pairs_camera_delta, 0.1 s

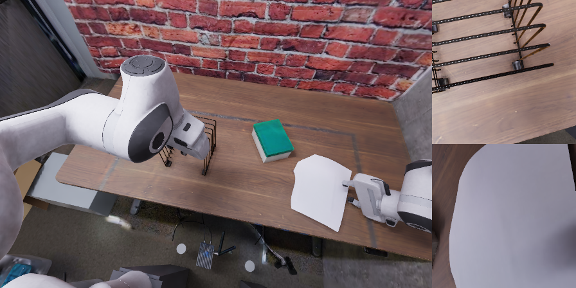R 495 179 746, -55 -10 83, 49 76 42, 78. L -111 11 569, 2 50 87, 89 38 -24, 36. Camera 791, 0 -51 -86

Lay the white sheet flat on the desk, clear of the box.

R: position x=-4 y=+2 z=+7 rotation rx=-4.2 ry=+3.8 rz=-2.2 grip=+1 | L: position x=+29 y=-13 z=+14 rotation rx=+0.1 ry=+2.7 rz=+4.2 grip=+1
